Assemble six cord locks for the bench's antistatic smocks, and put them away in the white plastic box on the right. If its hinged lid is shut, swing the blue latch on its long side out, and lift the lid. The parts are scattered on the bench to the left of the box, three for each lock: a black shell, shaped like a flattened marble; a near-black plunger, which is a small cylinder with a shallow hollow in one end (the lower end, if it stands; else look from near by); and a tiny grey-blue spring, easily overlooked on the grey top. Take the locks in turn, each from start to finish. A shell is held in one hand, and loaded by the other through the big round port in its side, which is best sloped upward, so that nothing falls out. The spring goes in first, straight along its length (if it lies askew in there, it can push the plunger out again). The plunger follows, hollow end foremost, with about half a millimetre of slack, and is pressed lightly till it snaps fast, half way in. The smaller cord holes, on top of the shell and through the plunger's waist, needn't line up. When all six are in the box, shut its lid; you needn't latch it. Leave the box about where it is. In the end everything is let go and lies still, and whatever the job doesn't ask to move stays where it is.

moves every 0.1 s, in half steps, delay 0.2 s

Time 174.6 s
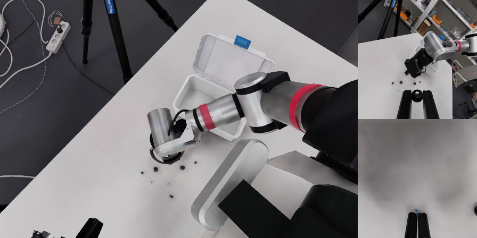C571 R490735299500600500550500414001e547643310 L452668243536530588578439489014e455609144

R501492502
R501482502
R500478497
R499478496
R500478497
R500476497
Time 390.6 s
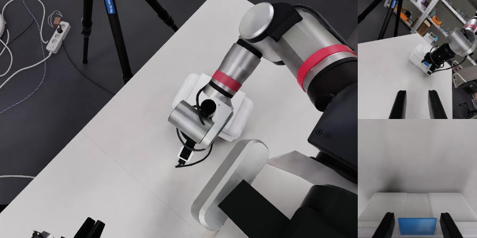C571 R518713311511597521411500546062e548616337 L452668244536529589578439489028e455609144

R500470500
R500470500498500501500e487464513
R500478500e483464511
R500476503
R503474500
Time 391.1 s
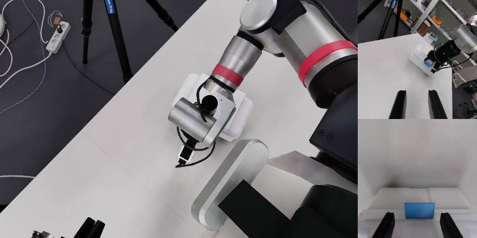C571 R518705311510597521411499546062e547611339 L452668244536529589578439489028e455609144

R500470503
R500468503
R500468503e488466507
R500470503e485464507
R500474503
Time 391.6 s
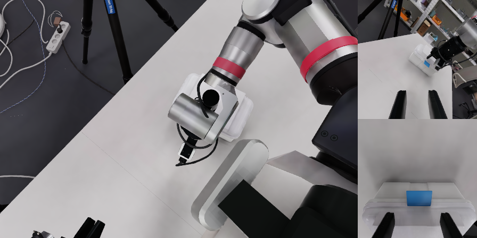C571 R518699310510597520411500546062e547606341 L452668244536529589578439489028e455609144

R501486502
R501496502
hold
hold
hold
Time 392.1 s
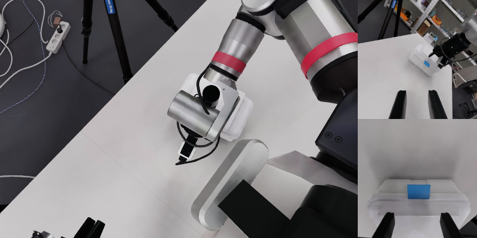C571 R518695311510597520411499546062e545601342 L452668244536529589578439489028e455609144

hold
hold
hold
hold
hold
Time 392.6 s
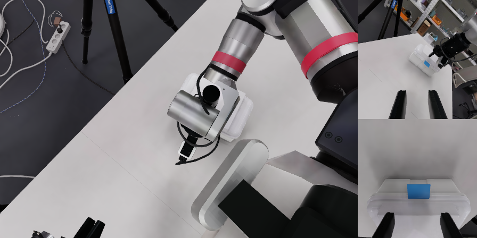C571 R518695311510597520411499546062e545601342 L452668244536529589578439489028e455609144

hold
hold
hold
hold
hold
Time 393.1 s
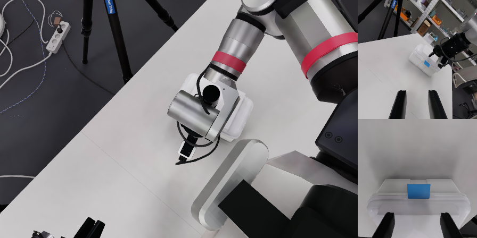C571 R518695311510597520411499546062e545601342 L452668244536529589578439489028e455609144

done
